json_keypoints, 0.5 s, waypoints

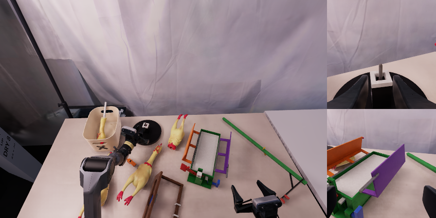R 179 -270 198, 97 12 -21, 13 -99 3, 100. L 553 177 109, 90 -40 -14, -41 -91 0, 31. Camera -63 51 894, 70 -1 -71, -3 -100 -2
{"right": {"points": [62.7, -284.6, 222.8, 171.1, -210.3, 196.1, 187.0, -328.8, 199.2]}, "left": {"points": [444.1, 225.4, 126.8, 542.1, 153.7, 109.4, 562.9, 200.1, 109.5]}}

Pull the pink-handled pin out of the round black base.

{"right": {"points": [62.7, -284.6, 222.9, 171.1, -210.3, 196.3, 187.1, -328.8, 199.3]}, "left": {"points": [492.0, 204.8, 114.6, 591.5, 134.9, 98.8, 611.2, 181.1, 98.6]}}
